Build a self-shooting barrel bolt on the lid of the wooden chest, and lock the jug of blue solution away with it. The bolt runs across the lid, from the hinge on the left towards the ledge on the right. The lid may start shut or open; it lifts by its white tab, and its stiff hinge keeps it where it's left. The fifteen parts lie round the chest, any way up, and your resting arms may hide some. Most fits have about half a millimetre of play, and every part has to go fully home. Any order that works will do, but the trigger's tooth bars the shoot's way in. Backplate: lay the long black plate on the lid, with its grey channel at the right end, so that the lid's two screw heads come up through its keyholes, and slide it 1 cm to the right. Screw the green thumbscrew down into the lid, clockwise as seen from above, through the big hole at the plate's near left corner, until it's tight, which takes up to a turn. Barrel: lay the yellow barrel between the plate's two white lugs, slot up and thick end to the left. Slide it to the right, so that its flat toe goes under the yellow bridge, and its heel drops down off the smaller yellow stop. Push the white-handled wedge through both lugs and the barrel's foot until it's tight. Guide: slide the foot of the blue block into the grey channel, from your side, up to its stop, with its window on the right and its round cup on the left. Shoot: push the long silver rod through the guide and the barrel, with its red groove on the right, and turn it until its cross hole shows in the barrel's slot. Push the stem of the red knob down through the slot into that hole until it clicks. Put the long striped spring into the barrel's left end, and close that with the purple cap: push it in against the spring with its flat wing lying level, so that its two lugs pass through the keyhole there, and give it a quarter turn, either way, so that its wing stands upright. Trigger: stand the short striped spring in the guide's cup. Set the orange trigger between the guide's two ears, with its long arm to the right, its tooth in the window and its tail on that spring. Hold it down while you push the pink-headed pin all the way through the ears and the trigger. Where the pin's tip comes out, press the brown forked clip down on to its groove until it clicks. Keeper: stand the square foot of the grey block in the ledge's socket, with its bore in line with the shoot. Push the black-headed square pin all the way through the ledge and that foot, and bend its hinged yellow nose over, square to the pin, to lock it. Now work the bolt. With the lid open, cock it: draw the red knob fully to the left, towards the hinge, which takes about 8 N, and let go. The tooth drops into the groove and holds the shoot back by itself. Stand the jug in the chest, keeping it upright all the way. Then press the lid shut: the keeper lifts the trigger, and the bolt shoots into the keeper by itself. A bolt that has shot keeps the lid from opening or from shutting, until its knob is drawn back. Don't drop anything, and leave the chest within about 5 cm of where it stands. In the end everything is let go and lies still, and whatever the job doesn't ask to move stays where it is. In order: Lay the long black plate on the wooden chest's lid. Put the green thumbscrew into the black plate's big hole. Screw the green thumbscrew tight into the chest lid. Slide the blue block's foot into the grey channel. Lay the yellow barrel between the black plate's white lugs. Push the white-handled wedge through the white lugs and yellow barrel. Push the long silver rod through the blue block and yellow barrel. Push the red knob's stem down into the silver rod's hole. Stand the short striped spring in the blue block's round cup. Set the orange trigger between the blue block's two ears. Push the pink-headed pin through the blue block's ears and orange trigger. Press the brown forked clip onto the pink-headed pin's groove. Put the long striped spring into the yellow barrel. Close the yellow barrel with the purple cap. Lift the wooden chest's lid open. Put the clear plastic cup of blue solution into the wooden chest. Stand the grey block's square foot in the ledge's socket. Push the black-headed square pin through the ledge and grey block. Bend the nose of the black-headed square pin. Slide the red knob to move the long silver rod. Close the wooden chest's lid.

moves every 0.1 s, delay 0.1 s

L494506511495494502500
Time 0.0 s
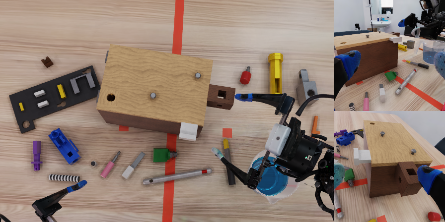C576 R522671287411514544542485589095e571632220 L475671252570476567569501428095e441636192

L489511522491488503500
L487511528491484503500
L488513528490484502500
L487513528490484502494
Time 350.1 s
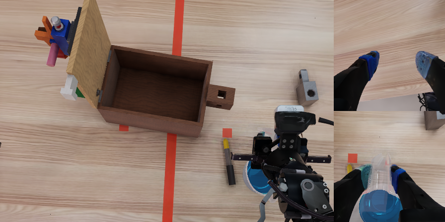C576 R547688284500581558600503497022e565635205 L421660288505587549594513469048e404587219

R505495500
R504499499
R503499499
R503499499
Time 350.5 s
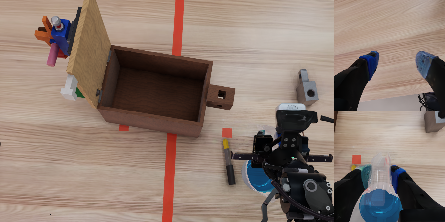C576 R547687284500581558600503496022e566634205 L421660288505587549594513469048e404587219

R504499499
R503499500
R502499500
hold
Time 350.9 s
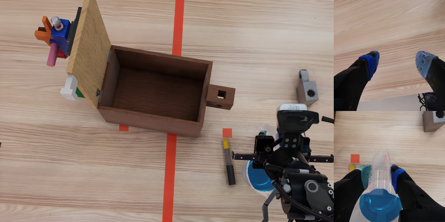C576 R548687284501581558600502496022e566634205 L421660288505587549594513469048e404587219

hold
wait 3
R500497500495500498490
R500493500491500497490
R499487505492499497490
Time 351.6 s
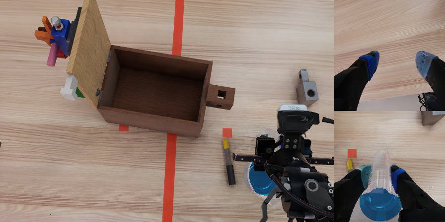C576 R548687282503587550600499495022e567634207 L421660288505587549594513469048e404587219

R499486507492499497490
R499490506496499498490
R498494506e496503505
R499498503e496503500
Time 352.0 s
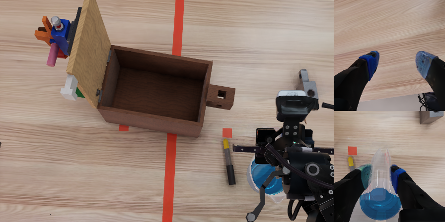C576 R549683283506589544600495496022e568634212 L421660288505587549594513469048e404587219

R497500501
R496501500
R497501500
R497501499
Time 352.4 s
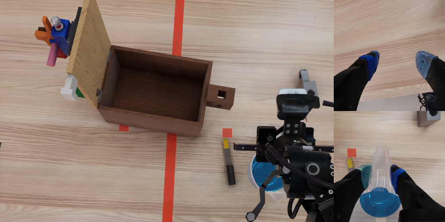C576 R549683284505589545600496496022e567635212 L421660288505587549594513469048e404587219

hold
hold
hold
hold
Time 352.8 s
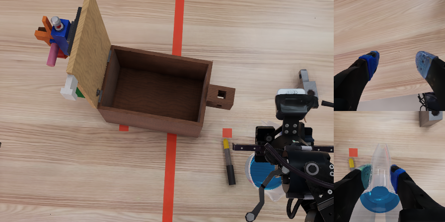C576 R548683284505589545600496496021e567635212 L421660288505587549594513469048e404587219

hold
hold
R500503500
R500506500
R500508500
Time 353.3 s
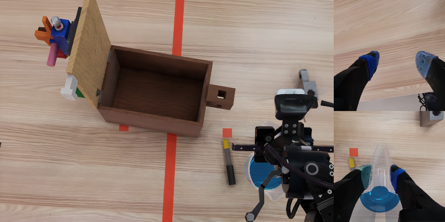C576 R548684284505589545600496496021e567635211 L421660288505587549594513469048e404587219

R500508500
R500508499
R500508499
R500507500e492505498
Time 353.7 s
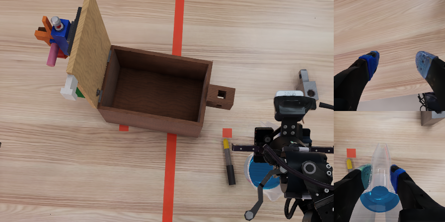C576 R549686284505589545600496496021e566636211 L421660288505587549594513469048e404587219

R500507500e492505498
R500507500
R500507500
R500508500
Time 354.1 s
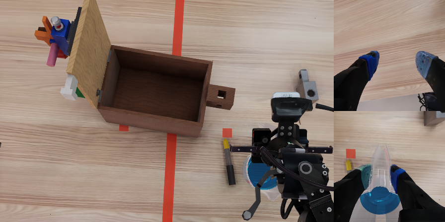C576 R548688285505589546600496497021e564637211 L421660288505587549594513469048e404587219

R501509499
R502506499
R501504499
R500502499
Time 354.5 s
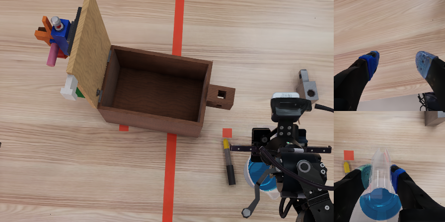C576 R548690285505589546600496496021e563637211 L421660288505587549594513469048e404587219

R500502498
R501502498
R501502499
R501502499
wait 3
R500501499499500500516
R500501499499500500516
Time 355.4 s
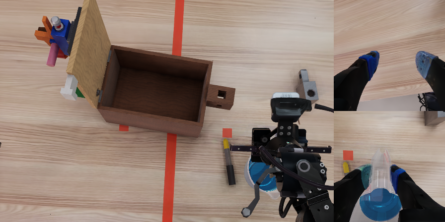C576 R549691285505589545600496496023e563637211 L421660288505587549594513469048e404587219

R500500500500500500513
R500498502
R499498502
R500498501
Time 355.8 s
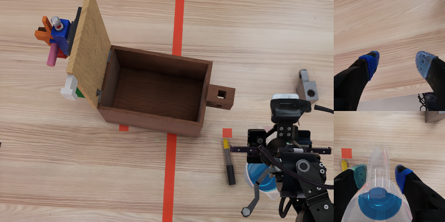C576 R549691284505589544600496496036e564637210 L421660288505587549594513469048e404587219

hold
R500489495
R500479490
R505474485498505501500
R508473482497509503500
R510478479495511505500
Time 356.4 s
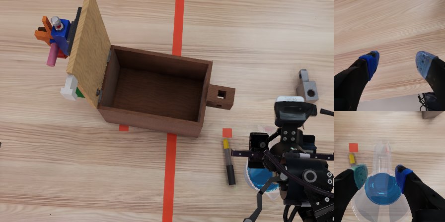C576 R548682279505590543600499491036e565635207 L421660288505587549594513469048e404587219

R513485475493513506500e500496482
R515492475493515506494e496499481
R513497475493516508494
R510500475493514508493
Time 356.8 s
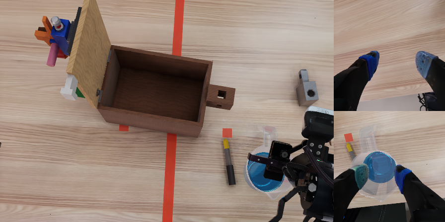C576 R553677270503594534595507471031e566634201 L421660288505587549594513469048e404587219

R509501478494512506495
R507502481494509505500
R504502489496505503500
R503504493498505503500e492504495
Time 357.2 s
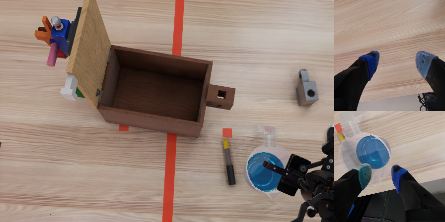C576 R556678263501596527591511459027e565633197 L421660288505587549594513469049e404587219

R503507494498506503500e490505495
R502508494497506503500
R502508494497505503500
R503507495497505503500
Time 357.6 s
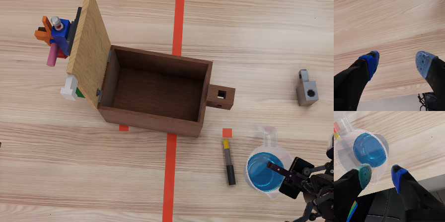C576 R557680262499597525587513453027e563634196 L421660288505587549594513469049e404587219

R503507495497505503500
R503507496498504502500
R501504497499503501500
R500502498
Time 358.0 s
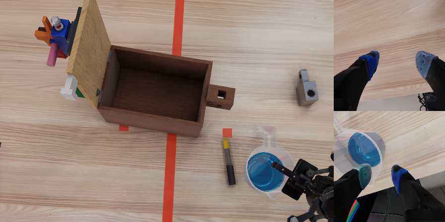C576 R558682260497597523585514449027e562634195 L421660288505587549594513469049e404587219

hold
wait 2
R500503500
R499506501
R497508501499501501500
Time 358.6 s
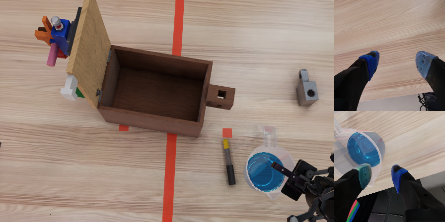C576 R558683260498597523584514448027e561634195 L421660288505587549594513469049e404587219

R497507502
R497506503
R498506503501501500500e490506501
R498507503e489506501
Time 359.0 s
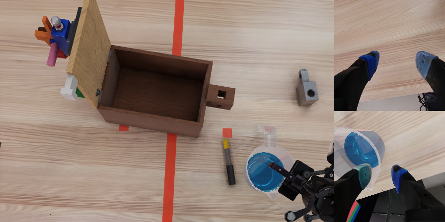C576 R557686260497598522584514447027e560635195 L421660288505587549594513469049e404587219

R497507503
R499506504
R499505504
R499506504
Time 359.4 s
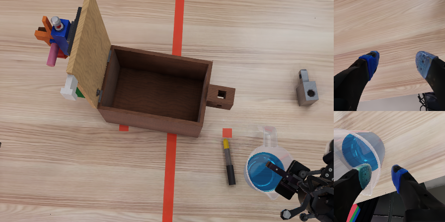C576 R557688261497597522583515446027e557637196 L421660288505587549594513469049e404587219

R499507504
R499507503
R499507503e491505503
R499506503e490505503
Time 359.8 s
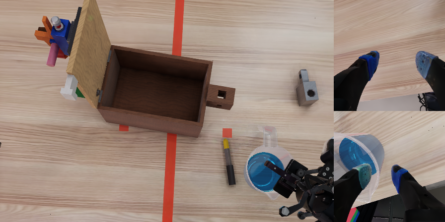C576 R557692261497598522584514447027e556637196 L421660288505587549594513469049e404587219

R498503503
R499500503
R500499503
R500499502
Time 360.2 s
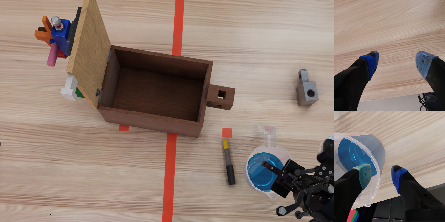C576 R556693262497597522583515447027e554638197 L421660288505587549594513469049e404587219

hold
hold
R500500501500500500473
R500500501500500500473
R500500500500500500487
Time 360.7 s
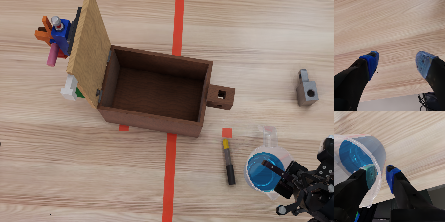C576 R556693262497597522583515446003e554638197 L421660288505587549594513469049e404587219

hold
hold
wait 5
R501495500
R501490499
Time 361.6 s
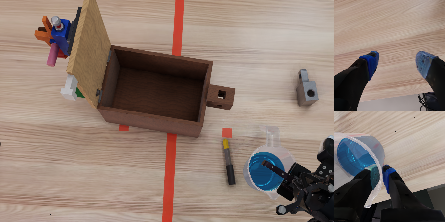C576 R556692262497598522583514447003e554638197 L421660288505587549594513469049e404587219

R502486500
R503486501
R504491500
R503496500
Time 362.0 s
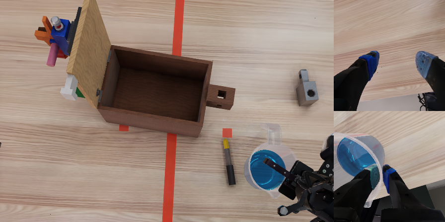C576 R556688262496597523583516447003e555638197 L421660288505587549594513469049e404587219

R503498500
R502499500
R502499500
R502499499
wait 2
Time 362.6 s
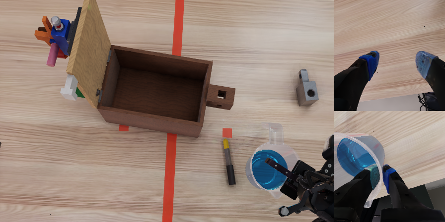C576 R556688262497597523583515447003e556638197 L421660288505587549594513469049e404587219

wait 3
R493494501500492499497
R485488502499484499497
R481483505500480499497
R483480508501480499497
